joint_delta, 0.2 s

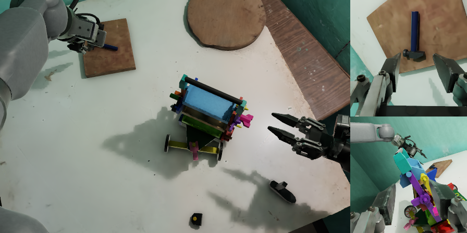R joints -41 19 -21 107 83 8 -37, 432 -73 219, 38 92 0, 84 -35 -42, 48. L joints 134 53 -62 -55 -35 -13 38, 696 418 100, 39 -7 -92, -89 20 -40, 45. Camera 183 140 922, 33 2 -94, 6 -100 0

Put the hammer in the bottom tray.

R491498519507467514503501 L507502499509500498497499
